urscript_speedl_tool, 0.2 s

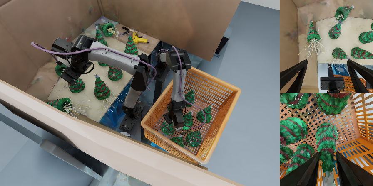R 203 1070 458, -1 100 2, -88 0 -47, 36. L -308 667 524, -39 90 21, 45 -1 89, 90. Camera 968, 0 85 53, 100 0 0

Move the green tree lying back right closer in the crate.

speedl(in_tool([-0.004, -0.004, -0.079, 0.02, 0.03, -0.14]), a=5) # right
rq_move(255) # right
speedl(in_tool([0.000, 0.000, 0.000, 0.00, 0.00, 0.00]), a=5) # left
rq_move(0) # left
